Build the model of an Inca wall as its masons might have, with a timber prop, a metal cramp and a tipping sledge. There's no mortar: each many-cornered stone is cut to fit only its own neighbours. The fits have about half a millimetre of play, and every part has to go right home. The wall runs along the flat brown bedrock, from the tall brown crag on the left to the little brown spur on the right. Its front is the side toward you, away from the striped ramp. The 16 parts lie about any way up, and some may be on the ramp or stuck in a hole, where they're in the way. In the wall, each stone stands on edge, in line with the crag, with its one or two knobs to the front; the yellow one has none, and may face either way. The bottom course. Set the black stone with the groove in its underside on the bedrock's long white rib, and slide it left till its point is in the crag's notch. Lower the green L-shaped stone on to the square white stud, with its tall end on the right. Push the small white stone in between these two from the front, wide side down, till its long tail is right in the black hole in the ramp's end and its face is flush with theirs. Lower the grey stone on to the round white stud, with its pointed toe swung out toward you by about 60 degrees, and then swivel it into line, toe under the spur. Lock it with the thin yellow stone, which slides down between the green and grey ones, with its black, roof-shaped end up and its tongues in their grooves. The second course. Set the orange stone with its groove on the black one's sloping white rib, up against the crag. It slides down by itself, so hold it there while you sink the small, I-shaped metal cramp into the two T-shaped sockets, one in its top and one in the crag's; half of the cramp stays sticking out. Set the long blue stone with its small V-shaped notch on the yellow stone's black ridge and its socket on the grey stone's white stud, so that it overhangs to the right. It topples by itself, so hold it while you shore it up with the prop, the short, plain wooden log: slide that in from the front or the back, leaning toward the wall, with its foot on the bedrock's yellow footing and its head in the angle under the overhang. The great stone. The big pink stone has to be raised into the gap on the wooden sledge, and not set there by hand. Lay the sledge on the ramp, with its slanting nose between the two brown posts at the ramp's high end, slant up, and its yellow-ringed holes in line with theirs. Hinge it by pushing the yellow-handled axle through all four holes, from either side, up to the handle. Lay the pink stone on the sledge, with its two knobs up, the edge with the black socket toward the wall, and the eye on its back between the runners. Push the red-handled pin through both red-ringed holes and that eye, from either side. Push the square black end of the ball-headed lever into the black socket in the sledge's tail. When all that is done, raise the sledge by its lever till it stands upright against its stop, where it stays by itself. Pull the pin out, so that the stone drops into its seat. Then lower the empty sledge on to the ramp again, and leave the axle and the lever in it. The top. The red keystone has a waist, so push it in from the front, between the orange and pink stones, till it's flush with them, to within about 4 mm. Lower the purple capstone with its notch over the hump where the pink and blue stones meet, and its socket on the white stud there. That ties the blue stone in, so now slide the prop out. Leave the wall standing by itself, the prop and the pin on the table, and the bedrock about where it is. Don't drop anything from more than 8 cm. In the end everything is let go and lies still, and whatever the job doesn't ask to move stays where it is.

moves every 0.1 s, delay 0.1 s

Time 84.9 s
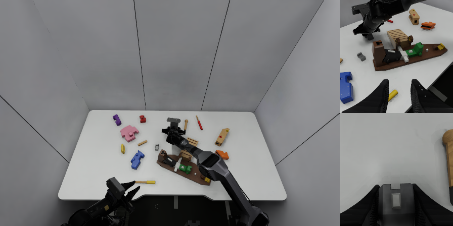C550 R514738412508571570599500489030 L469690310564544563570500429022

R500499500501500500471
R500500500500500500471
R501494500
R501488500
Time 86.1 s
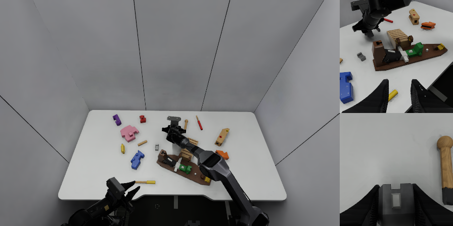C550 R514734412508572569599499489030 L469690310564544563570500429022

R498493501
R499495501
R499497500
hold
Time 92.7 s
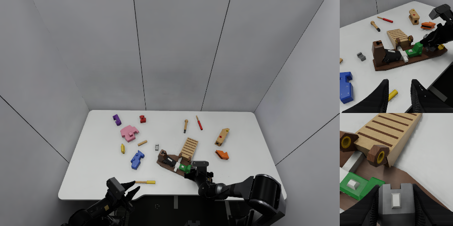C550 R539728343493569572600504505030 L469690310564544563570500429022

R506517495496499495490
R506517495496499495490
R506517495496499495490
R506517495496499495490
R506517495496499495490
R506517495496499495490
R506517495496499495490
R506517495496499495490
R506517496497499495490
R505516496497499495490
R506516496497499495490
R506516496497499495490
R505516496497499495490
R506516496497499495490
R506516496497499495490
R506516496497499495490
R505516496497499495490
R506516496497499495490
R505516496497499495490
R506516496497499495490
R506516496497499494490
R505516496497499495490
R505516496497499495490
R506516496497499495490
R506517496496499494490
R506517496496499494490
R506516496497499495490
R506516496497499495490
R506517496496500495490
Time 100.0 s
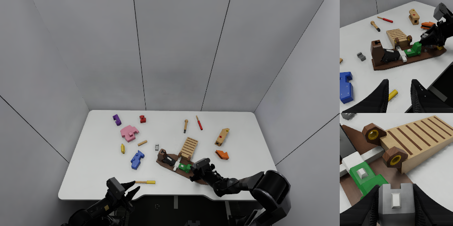C550 R538729346461563567587501550030 L469690310564544563570500429022

R503526484492480492490
R502526483492480492490
R502526483492480493490
R503526482492480493490
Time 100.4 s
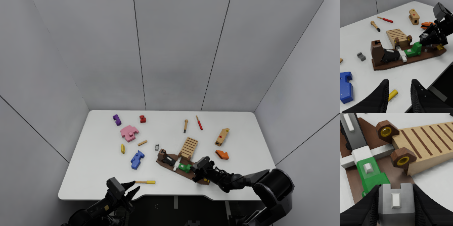C550 R538729346450564558575499566030 L469690310564544563570500429022

R504525482492480493490
R504524483493480493490
R506520485493481495490
R506519484494480496490
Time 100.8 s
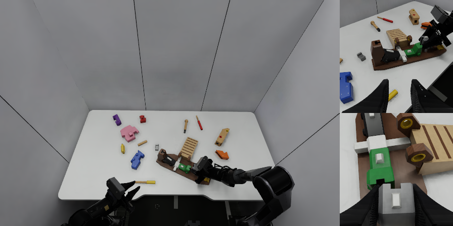C550 R537731344441567545558497581030 L469690310564544563570500429022

R506518484494486496490
R506516486494493497490
R506514489494499497490
R507514490494501498490
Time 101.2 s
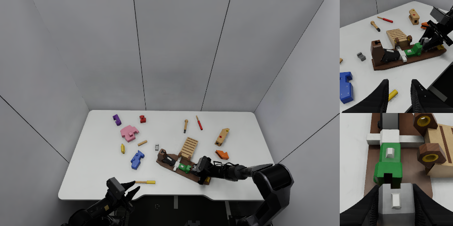C550 R537732343436568535545496589030 L469690310564544563570500429022

R507514490494501498490
R507514490494501498490
R507513491495501497490
R506512492496500497490
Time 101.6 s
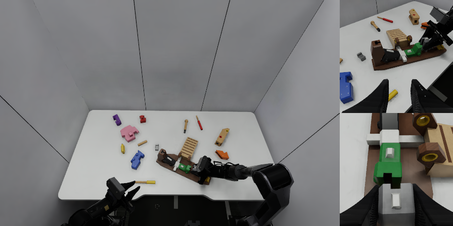C550 R537732343435568535545497589030 L469690310564544563570500429022

R504511492497500497490
R504510493497500497490
R504510493497500497490
R504510493497500497490
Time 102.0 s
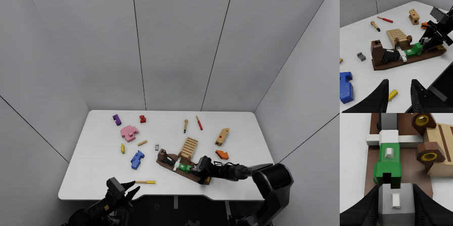C550 R537732343435568535546498589030 L469690310564544563570500429022

R504510493497500497490
R504510493497500497490
R504510493497500497490
R504510493497500497490
R504510493497500497490
R504510493497500497490
R504510493497500497490
R504510494497504497490
R503509494497508497490
R504510495497511497490
R504510495497512496490
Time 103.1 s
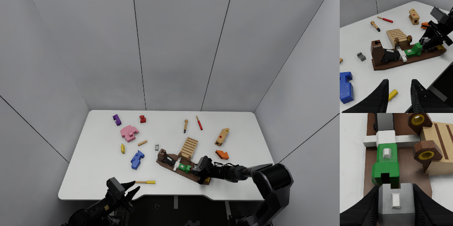C550 R537732343436567538551500586030 L469690310564544563570500429022

R504510495497512496490
R504510495497512496490
R504510494497512496490
R503510494497512495490
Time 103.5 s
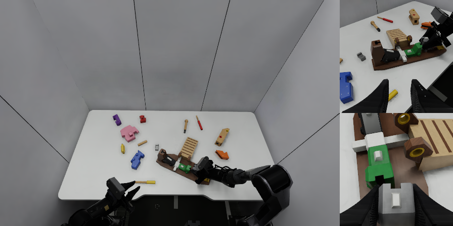C550 R538732344442567547564501577030 L469690310564544563570500429022

R504510493497512495490
R504510493496512496490
R503509493496512496490
R503509493496513496490
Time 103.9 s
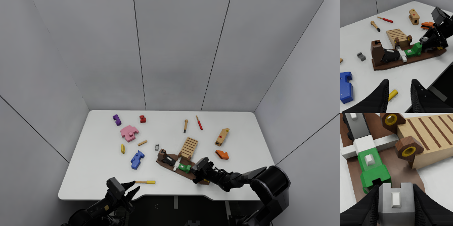C550 R538732345450567556575500567030 L469690310564544563570500429022

R503510492495513496490
R504510492495514497490
R504510493494515499490
R505510494493516500490
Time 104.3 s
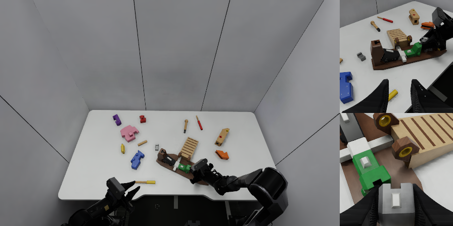C550 R537732344459567562581497558030 L469690310564544563570500429022

R505510495493517500490
R505510496494516499490
R505510496495516498490
R506510497495516498490
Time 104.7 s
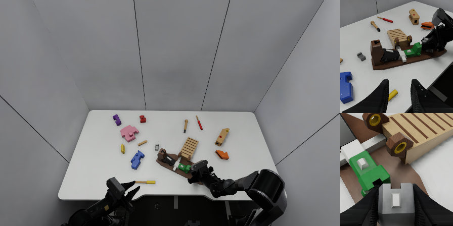C550 R537732343467568566590500544030 L469690310564544563570500429022

R506509499496516498490
R505508500496516499490
R506508500497516499490
R506506501498517499490
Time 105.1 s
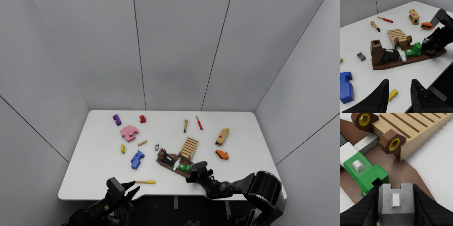C550 R538733342477569569595501531030 L469690310564544563570500429022

R506506502498517499490
R505506502498516499490
R505505501498515499490
R505503501498516500490
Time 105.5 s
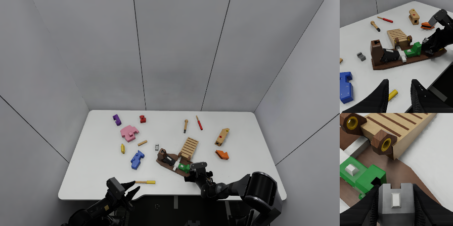C550 R538733342487569571598500518030 L469690310564544563570500429022

R505498501498512501490
R505493502498509501490
R505495502498507500490
R504495502499505501490
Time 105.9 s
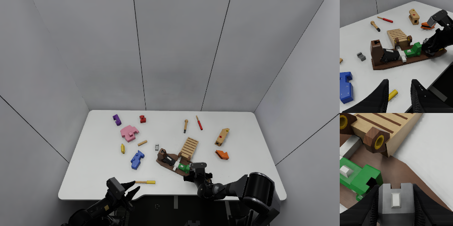C550 R539733342494571570600499510030 L469690310564544563570500429022

R501494502
R501494502
R501494502
R501494502
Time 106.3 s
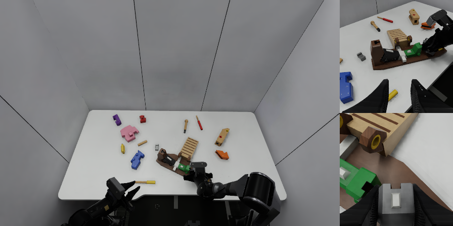C550 R539733342495573569600500507030 L469690310564544563570500429022

R501494502
R500495502
R500496502
R499497502
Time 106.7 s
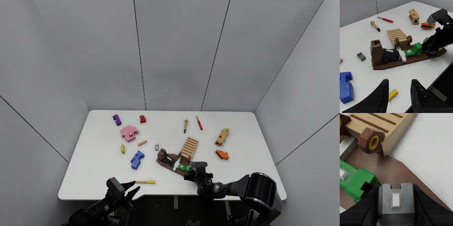C550 R540733341496573568600500506030 L469690310564544563570500429022

R499497502
R499497502
R499497502
R499498502
R499498502
R499498502
R499498501
R499498501
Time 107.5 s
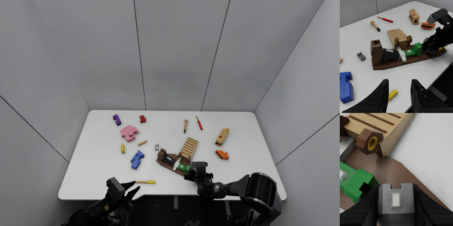C550 R540733342496573568600500505030 L469690310564544563570500429022

R498499501
R498499500
R498499500
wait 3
R498500501501501500490
R498500501
R497500500
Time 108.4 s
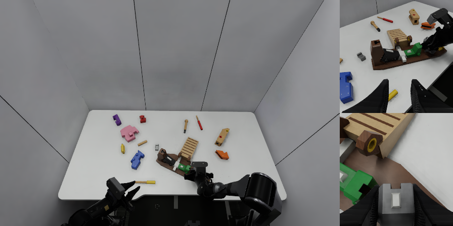C550 R540732342497572569600500505030 L469690310564544563570500429022

R498502500
R499502499
R500502499
hold
hold
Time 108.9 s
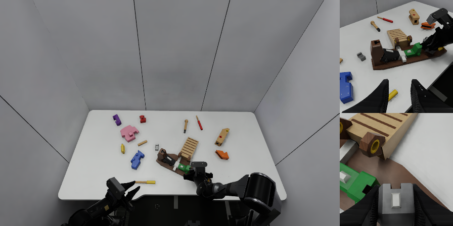C550 R540732342497572570600500505030 L469690310564544563570500429022

hold
hold
hold
hold
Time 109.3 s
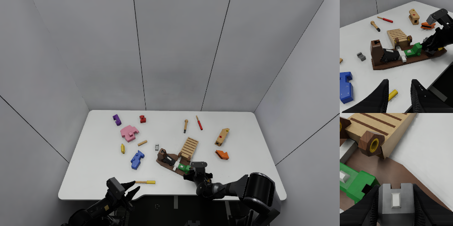C550 R540732342497572570600500504030 L469690310564544563570500429022

R500501500
R500502500
R500502499
R500502499
R500502499
R500502499
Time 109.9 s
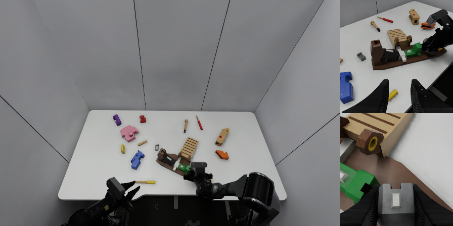C550 R540733342498572569600501503030 L469690310564544563570500429022

R500504499
R500506499
R500506500500495499490
R499506500500490499490
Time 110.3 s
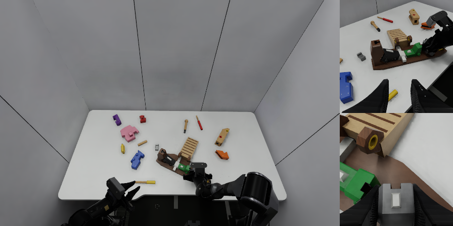C550 R539734342497572570600501503030 L469690310564544563570500429022

R498504500500484500490
R497503500500479500490
R497501500500478500490
R497500500500478500490
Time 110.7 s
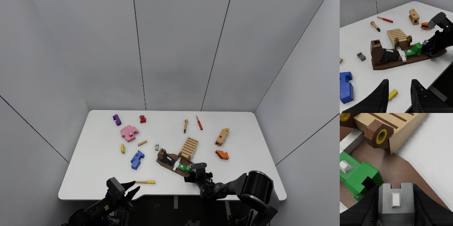C550 R539735342486571569598500520030 L469690310564544563570500429022

R497500499499479500490
R497500499499480500490
R498500499499481500490
R498500498500481500490
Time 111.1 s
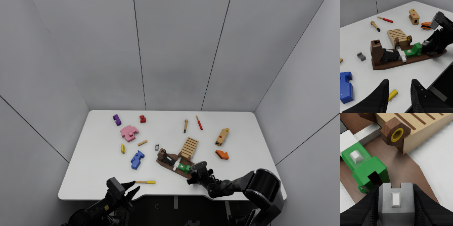C550 R538736342471572563591500542030 L469690310564544563570500429022

R499500498500482500490
R499500499500482499490
R499500499500483499490
R499500499500483499490
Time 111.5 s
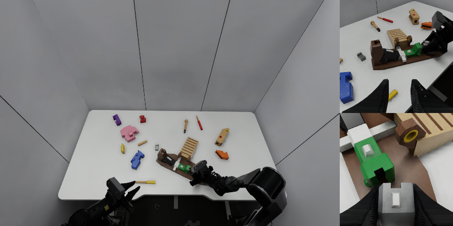C550 R537736341459571557582500558030 L469690310564544563570500429022

R499500499500483500490
R500500499500483500490
R500500499500482499490
R501500498500482499490
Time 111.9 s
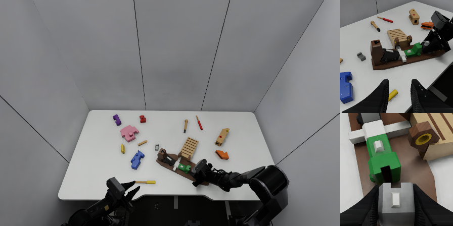C550 R537736341448571547567500574030 L469690310564544563570500429022

R502501498500482499490
R502501498500481499490
R503501498500487499490
R503501499500494499490
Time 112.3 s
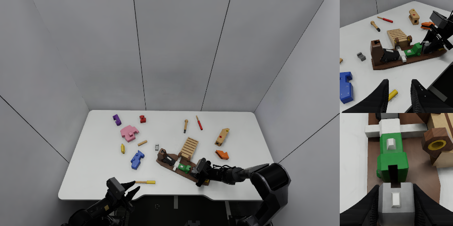C550 R536735341440572535550500587030 L469690310564544563570500429022

R503501500
R503501501
R503501501
R503501501
R503501501
R503501501
R503501501
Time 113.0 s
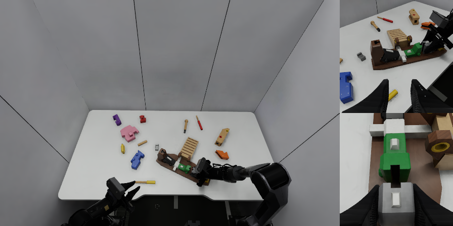C550 R536735340438571533547500588030 L469690310564544563570500429022

R503501501
R503501501
R503501501
R503501501
R503503501
R503504500
R503504500
